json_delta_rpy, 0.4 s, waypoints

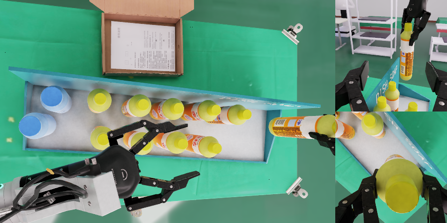R 437 -301 379, 20 19 -96, 69 -72 0, 49. L 412 24 447, 22 -98 0, -98 -22 0, 75. Camera 464 180 889, 2 -26 -96, -3 -96 26

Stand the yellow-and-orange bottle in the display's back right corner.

{"right": {"position": {"x": 3.5, "y": -43.1, "z": -85.5}, "rotation": {"roll": 0.5, "pitch": -0.4, "yaw": -7.4}, "grip": 0.29}, "left": {"position": {"x": 0.5, "y": 0.0, "z": 0.3}, "grip": 0.71}}
